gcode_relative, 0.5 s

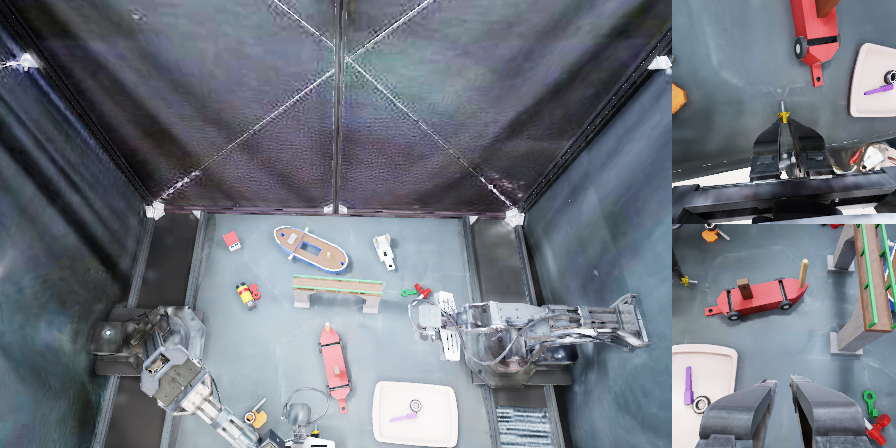R 2 -203 211, 1 59 -80, 100 -1 0, 9. L -233 43 32, 36 -21 -91, 5 -97 24, 9. Camera -222 6 1251, 44 0 -90, 2 -100 1

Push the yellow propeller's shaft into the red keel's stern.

T1 G91 G1 X0.7 Y-0.5 Z-0.3 A0.0 B0.0 C0.0 S9.1
T2 G91 G1 X0.2 Y0.1 Z0.3 A0.0 B0.0 C0.0 S0.0
